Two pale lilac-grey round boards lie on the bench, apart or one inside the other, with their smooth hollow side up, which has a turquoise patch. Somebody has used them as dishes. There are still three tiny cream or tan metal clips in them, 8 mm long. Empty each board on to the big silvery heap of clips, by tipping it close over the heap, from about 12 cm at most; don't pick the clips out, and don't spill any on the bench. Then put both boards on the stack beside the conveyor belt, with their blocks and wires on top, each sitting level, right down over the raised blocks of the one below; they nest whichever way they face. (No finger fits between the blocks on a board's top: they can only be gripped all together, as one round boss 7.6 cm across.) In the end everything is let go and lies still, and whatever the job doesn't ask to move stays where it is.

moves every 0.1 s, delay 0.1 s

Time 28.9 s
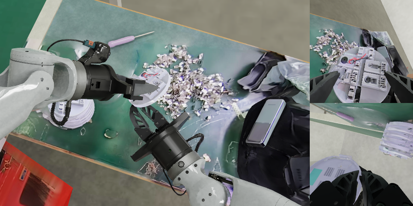C566 R485730353439500579423526441009e583691267 L494724359577560522562439451074e393672285

R501500500500500500511
R502501501
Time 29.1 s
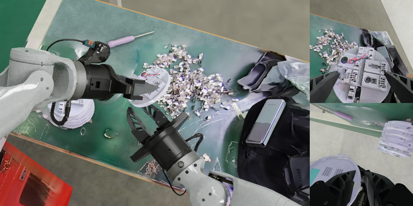C566 R485729353439500579424526441021e583691267 L494724360577560522562439451074e393672285

R503502499 L499497501
R505502497 L497495502
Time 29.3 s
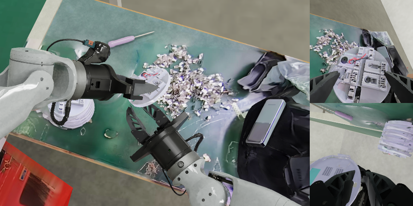C566 R485729353439500579424526441021e584691267 L494723360577560522562439451074e393672285

R508503493 L488493505502500502490
R510504489 L481492507504500505490
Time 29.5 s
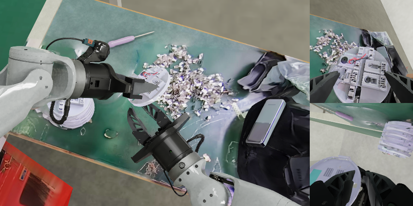C566 R486729352439500579424526441021e585691266 L492722360576561522562440450074e392671285

R512502485 L468496506508500511490
R513500483 L459501505511500516490
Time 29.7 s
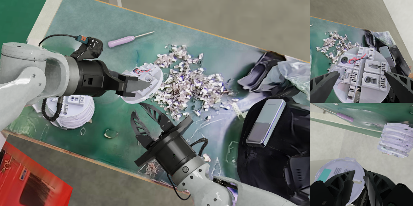C566 R488730349439500579424526441021e587690264 L486721361572565526567447447074e389669283

R514496482 L452507503513500519490
R515493480 L449510502515500521490
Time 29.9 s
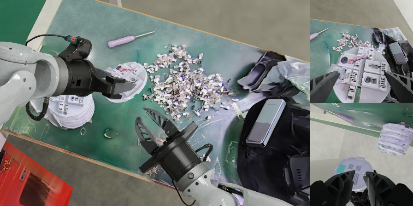C566 R491729345439500579424526441021e590689261 L476723362562572532573462443074e386666280

R514493482 L449513501514500521490
R513494484 L452512500513500520490
